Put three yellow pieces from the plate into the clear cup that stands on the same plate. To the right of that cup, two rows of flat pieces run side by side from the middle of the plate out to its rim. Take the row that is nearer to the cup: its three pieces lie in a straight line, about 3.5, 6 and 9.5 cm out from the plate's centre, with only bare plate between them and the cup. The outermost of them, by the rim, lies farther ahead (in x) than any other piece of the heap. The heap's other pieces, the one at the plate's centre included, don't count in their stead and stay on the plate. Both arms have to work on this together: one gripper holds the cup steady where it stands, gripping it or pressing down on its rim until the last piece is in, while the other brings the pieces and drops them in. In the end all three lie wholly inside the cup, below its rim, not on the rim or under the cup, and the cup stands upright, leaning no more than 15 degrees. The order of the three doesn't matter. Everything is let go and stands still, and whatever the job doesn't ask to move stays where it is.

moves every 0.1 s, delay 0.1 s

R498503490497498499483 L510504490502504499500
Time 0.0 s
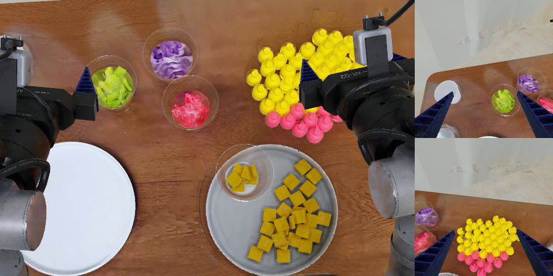C579 R548698322479560577597503524104e568692218 L443694315508555583599503489103e437692206

R496507481495495497483 L520509479503509498500
R495507478495494496491e526496496 L524513473503511497500e481494455
R497505484496496497500e530495498 L515508482502507498500e474492468
R497507484496495497484 L516510482502507499500
R495509480494494497484 L523510479504510498500
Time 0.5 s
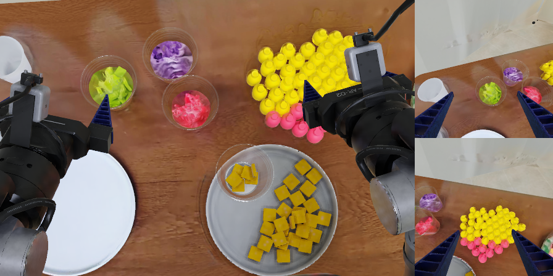C579 R547701313477567571595501531083e576690217 L451697306521550584597501475103e432690191

R495511478494494496492e524493499 L524515474503510497500e483485462
R496506487497496498500e527492501 L514510484501506498500e482487477
R497508486496496497484 L516512484501507498500
R495510482494495496484 L523512481504510497500
R494512479494494496491e515494500 L525518475502511497500
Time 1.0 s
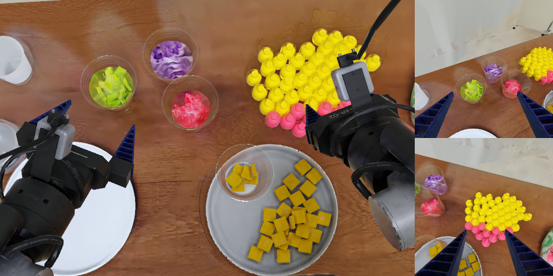C579 R545706305475574562592499539061e584688217 L462702297537543583592499460103e426685178

R496507488497496498500e518493501 L514512485501506499500
R497509488496496498484 L514512486502506499500
R496513484494494497484 L522514482504510498500
R496516481493493496492 L524520478502511497500
R496517481493494496488e516492503 L524520479502511497500
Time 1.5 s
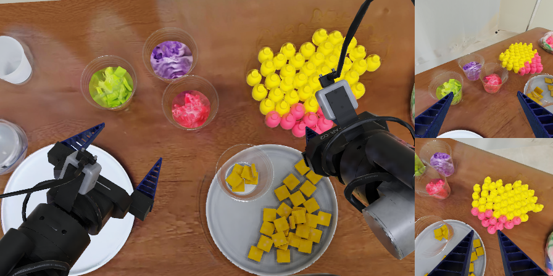C579 R543711297474581552588498547041e589686217 L473708288552536578583499445103e418677171

R495518481493494496488e518490505 L525521480503511497500
R495517484494493496494 L524521481503511497500
R495518485494494496500 L524521482503512498500
R496520485493494496500 L525521483504512498500
R497518486494494497500e513491509 L523520484503511498500
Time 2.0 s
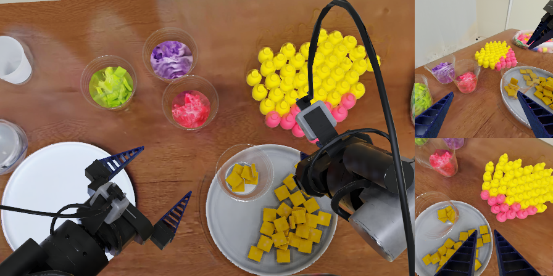C579 R540721288475588539582498557029e594683219 L486717278569527568571498429103e401669182

R498511491496497498500e516488510 L514515489501507500500
R499510494497497498500 L512511492502506500500
R497510494497496498500 L512511493502506499500
R498510494497497498500 L510512493502506500500
R498508495498498498500e508492510 L508509494502504499500
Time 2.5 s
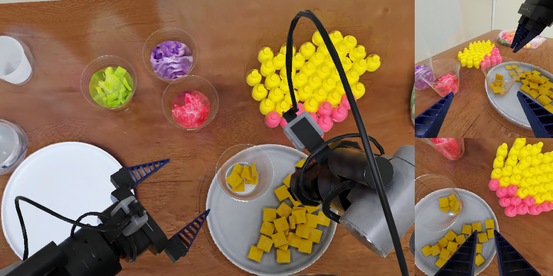C579 R539727283476592531578499562029e597680222 L494724273577523559561500421103e394666202

R498507496498498499500e511490511 L507507496501503499500
R499505497498497499500 L506505497501503500500
R499504498 L505504498
R500504498 L505504497501502499500
R500504498499499499500e506493507 L505503497
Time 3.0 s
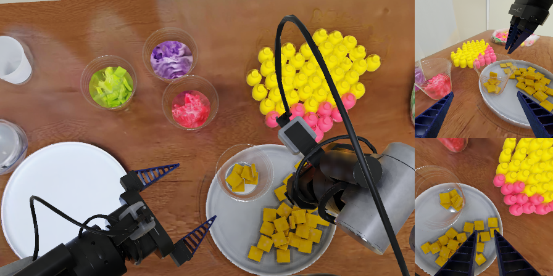C579 R538730282476593528576500564029e600678225 L497727271580521556557501418103e395667207

R499504497e507492510 L504504498501502500500
R499503499499498499500 L504503498
R499503499 L502502499
R500501500
hold
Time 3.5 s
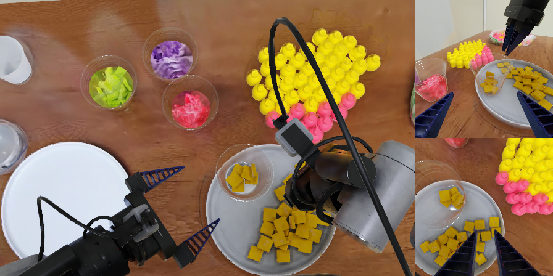C579 R538731281477594526575500566029e601676227 L498728270582520554555501417103e397669208

hold
R496508499 L514503505
R493517499499499499500 L528507510
R493518497498499499500 L525505511
R495515499498499499500 L519505512
R496514500e498500505 L517505512
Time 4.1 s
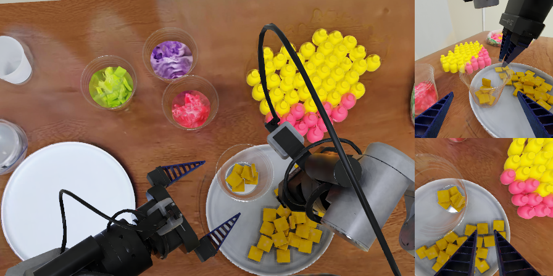C579 R536737280478594524575500566029e599678227 L508730273582520554555501416103e403675209

R497512500e499499504 L515504511
R498510500 L512504510
R498507500 L508502507
R498507499 L506501506
R499507499500499499500 L506502506
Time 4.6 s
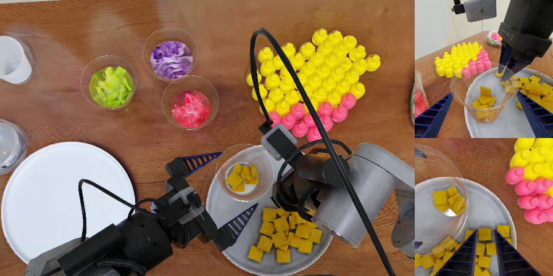C579 R535742281478595524574500567029e598678228 L515732277582520554555501416103e409680210

R499507499 L505501506
R499505500 L504501505
R499505500 L504501505
R499504499 L503501504
R499505499 L501500503500501500478
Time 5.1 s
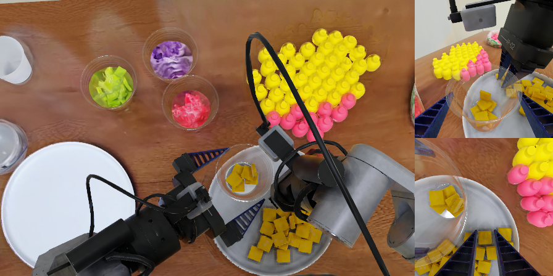C579 R535745281479595524574500567029e598679228 L517733279582520554555501416103e411682211

R499505500 L500500502500501500478
R500504499 L499500501500500500488
R500502499 L499501500500500500494
L499501500500500500494
L499501500500500500494
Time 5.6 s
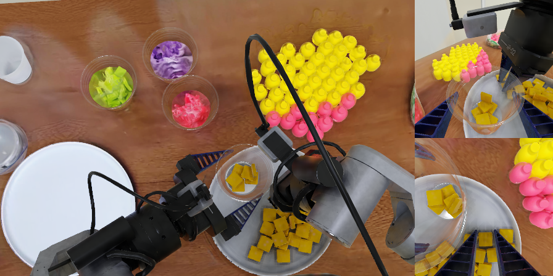C579 R534746281479595524574500567029e597679227 L518733280582519553554501416088e412681213

L499501500500500500504
hold
R499501500
R499502500
hold
